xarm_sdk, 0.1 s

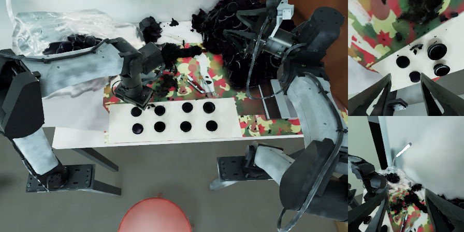R 309 -229 323, 57 82 -1, 82 -57 -1, 73. L 227 60 71, -3 6 -100, -49 -87 -4, 59. Camera -103 -55 719, 39 -2 -92, -5 -100 0
right.set_servo_cartesian([309.2, -229.5, 323.0, -120.1, -89.1, -4.9])
right.set_gripper_position(634)
left.set_servo_cartesian([227.3, 59.9, 70.8, -177.8, 3.2, -29.2])
left.set_gripper_position(513)

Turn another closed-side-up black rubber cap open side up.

right.set_gripper_position(645)
left.set_servo_cartesian([225.9, 66.2, 74.3, -179.6, 1.1, -26.9])
left.set_gripper_position(522)
